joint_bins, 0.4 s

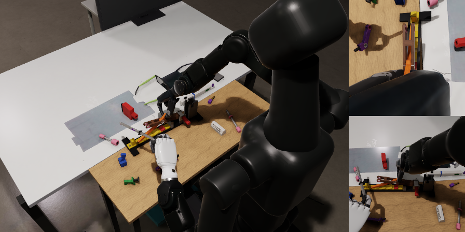R joints -113 -1 140 18 108 20 -15, 477 66 82, -18 45 -87, 98 5 -18, 9, tips -30 92 168, -32 128 174, -33 99 117, -52 101 114, -69 103 109. L joints 10 16 -4 -33 114 -10 16, 364 179 128, 95 -2 -31, 23 -63 75, 15, tips -7 92 172, -7 131 183, 6 98 122, 25 101 123, 44 103 122. Camera -267 552 1054, 55 -39 -74, -58 -81 0

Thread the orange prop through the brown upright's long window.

128 128 128 128 128 128 128 0 128 128 128 128 128 128 128 128 128 128 128 128 128 128 128 127 127 126 129 134 127 131 0 128 128 128 128 128 128 128 128 128 128 128 128 128 128 128
